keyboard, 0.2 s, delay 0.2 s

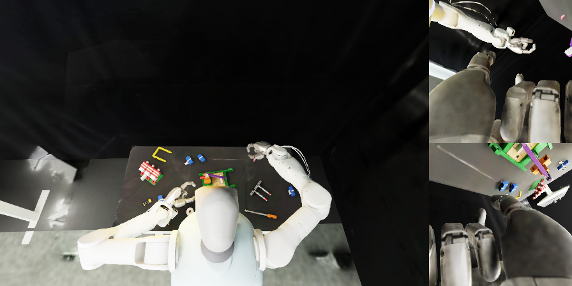R 234 1169 669, -53 85 5, 3 8 -100, 18, tips -35 -82 200, -31 -104 198, -18 -76 102, 2 -77 94, 20 -85 82. L -96 1141 405, 97 21 14, -14 0 99, 54, tips -53 69 198, -52 132 199, -20 77 100, 0 79 94, 18 86 83. Camera 1366, 1 84 54, 100 -1 0

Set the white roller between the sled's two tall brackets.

R> z2 L> a15 f36 s24 k1 e2 j5 z3
